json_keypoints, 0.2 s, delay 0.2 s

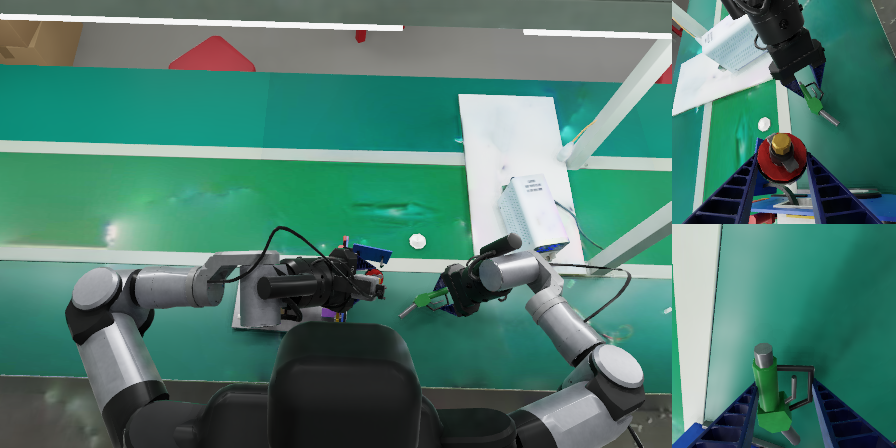R 358 -284 57, 8 26 -96, -92 -36 -17, 46. L 327 -88 302, 26 -73 -63, -90 6 -44, 41. Camera 30 -11 1227, 41 0 -91, 3 -100 1
{"right": {"points": [348.6, -315.6, 172.0, 388.2, -272.4, 62.2, 328.1, -295.9, 50.9]}, "left": {"points": [296.5, 0.4, 377.4, 299.8, -85.6, 288.5, 354.7, -89.5, 315.4]}}

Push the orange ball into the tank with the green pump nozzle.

{"right": {"points": [311.1, -326.2, 187.3, 361.7, -285.2, 86.0, 345.0, -291.6, 77.0]}, "left": {"points": [296.6, 0.5, 377.4, 318.4, -86.9, 297.5, 336.3, -88.2, 306.3]}}
